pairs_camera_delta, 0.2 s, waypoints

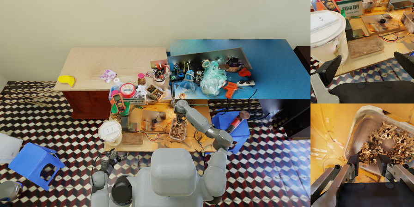R 201 162 1477, -1 50 87, 16 85 -49, 35. L -256 350 1258, 26 -33 91, 96 20 -20, 100. Camera 1421, -1 -54 -84

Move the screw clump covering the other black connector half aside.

R: position x=+10 y=+25 z=-16 rotation rx=+0.1 ry=-0.1 rz=-0.6 grip=-35
